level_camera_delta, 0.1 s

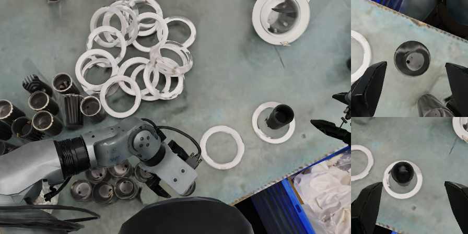R 297 558 173, -49 72 49, 71 1 70, 66. L 6 637 42, 43 80 -41, -67 -2 -75, 64. Camera 738, 0 96 27, 100 0 0

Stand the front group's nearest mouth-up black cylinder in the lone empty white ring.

R500500500500500500501 L503498501501500499501
